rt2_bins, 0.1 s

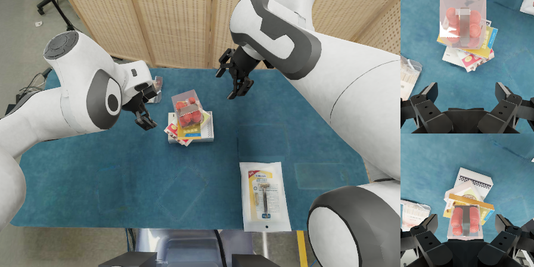R 631 -97 247, -18 42 -89, -92 -39 0, 85. L 529 139 249, 10 -24 -97, -92 -39 0, 85. Camera 223 -28 847, 37 1 -93, 2 -100 0

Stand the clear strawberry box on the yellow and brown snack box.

1 128 128 128 128 128 128 1 128 128 128 128 128 128 0
